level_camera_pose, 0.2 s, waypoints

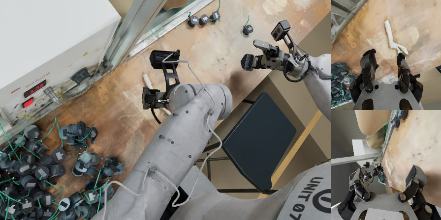R 563 645 368, -88 38 29, 37 93 -7, 120. L 270 695 195, -4 96 27, 99 1 13, 55. Camera 764, 39 90 21, 92 -40 0
R641661342412538529537593493120 L568674299496596527599501513055

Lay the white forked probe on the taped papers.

R641661342412538529537592493120 L569674301494596527598501519054
